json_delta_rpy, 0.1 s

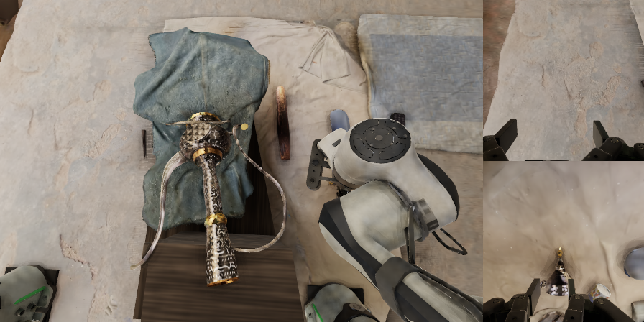R 369 -474 88, -4 -30 -95, 99 -17 1, 36. L 345 528 381, 46 -1 -89, 0 -100 1, 88. Camera 297 -196 685, 20 3 -98, 5 -100 -2

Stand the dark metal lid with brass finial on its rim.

{"right": {"position": {"x": 0.0, "y": 0.3, "z": -0.2}}}
